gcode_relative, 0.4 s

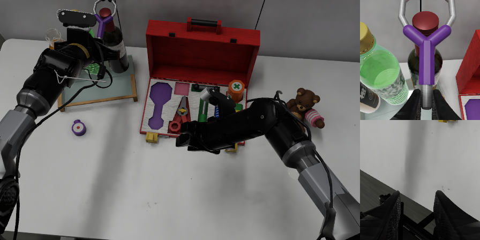R 293 -6 216, 1 68 -73, 7 -73 -68, 31. L 512 228 253, 75 -5 -66, -7 -100 0, 10. Camera 4 -22 954, 42 4 -91, 10 -99 0

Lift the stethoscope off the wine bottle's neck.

T1 G91 G1 X-20.1 Y-14.2 Z51.0 A15.4 B-3.8 C-4.5 S29.7
T2 G91 G1 X-55.7 Y2.8 Z8.3 A0.0 B0.0 C0.0 S0.0
